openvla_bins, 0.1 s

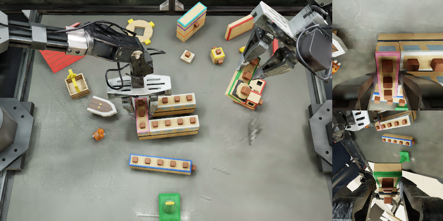R 155 -76 608, -59 60 54, 81 46 37, 31. L -63 9 837, 2 61 79, 100 -9 4, 31. Camera 839, 0 -38 -92

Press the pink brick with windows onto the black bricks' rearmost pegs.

128 128 128 128 128 128 0 129 128 127 128 129 127 0
